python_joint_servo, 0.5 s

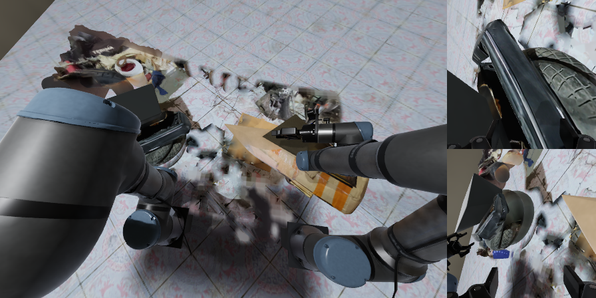R joints -83 -116 -137 10 150 11, 437 -140 365, 11 89 -44, 28 -45 -85, 75. L joints 0 -78 -150 -59 45 196, 320 512 336, 70 -21 -68, -68 6 -73, 70. Camera 84 5 1017, 37 11 -92, 12 -99 -7
right.servo_j([-1.442, -2.019, -2.383, 0.170, 2.625, 0.200])
right.gripper.move(0.075)
left.servo_j([0.007, -1.368, -2.625, -1.023, 0.794, 3.420])
left.gripper.move(0.070)

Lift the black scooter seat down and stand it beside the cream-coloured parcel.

right.servo_j([-1.365, -2.075, -2.330, 0.234, 2.606, 0.271])
left.servo_j([0.076, -1.420, -2.591, -1.062, 0.787, 3.504])
